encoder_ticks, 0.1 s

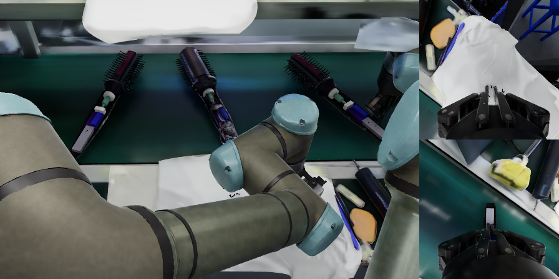R joints 69 -51 78 -118 -90 -54, 717 -433 45, 0 0 -100, -55 83 0, 3. L joints 35 -60 95 -127 -90 -94, 471 -139 34, 0 0 -100, -64 77 0, 14. Camera -11 23 880, 62 -3 -78, -3 -100 1
2837,1467,2939,700,1021,1439,3,2443,1368,3133,607,1024,975,14

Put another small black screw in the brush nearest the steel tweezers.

2837,1475,2947,685,1021,1439,0,2434,1380,3142,592,1027,962,14
